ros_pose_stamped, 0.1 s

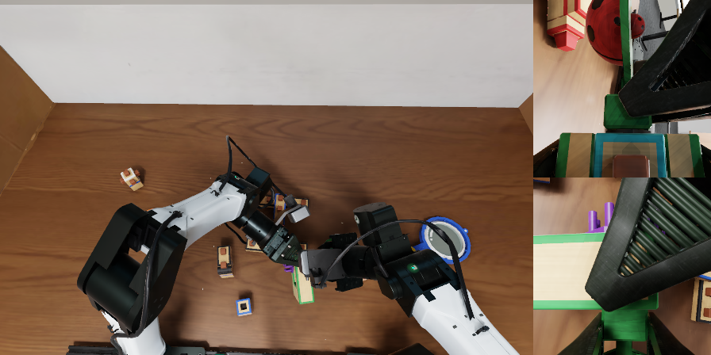R 210 -85 129, 22 58 -78, 93 10 34, 24. L 206 -51 124, -50 -79 -35, -41 -14 90, 64. Camera 54 4 754, 49 3 -87, 3 -100 -2
right_pose: {position: {x: 0.2096, y: -0.0849, z: 0.1292}, orientation: {x: -0.592, y: -0.736, z: -0.312, w: 0.102}}
right_gripper: {position: 0.0236}
left_pose: {position: {x: 0.2065, y: -0.0511, z: 0.1236}, orientation: {x: 0.752, y: -0.334, z: -0.083, w: 0.563}}
left_gripper: {position: 0.0636}

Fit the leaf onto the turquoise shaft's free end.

right_pose: {position: {x: 0.1959, y: -0.0650, z: 0.1471}, orientation: {x: -0.572, y: -0.738, z: -0.331, w: 0.139}}
right_gripper: {position: 0.0000}
left_pose: {position: {x: 0.2019, y: -0.0665, z: 0.1375}, orientation: {x: 0.726, y: -0.344, z: -0.083, w: 0.590}}
left_gripper: {position: 0.0233}
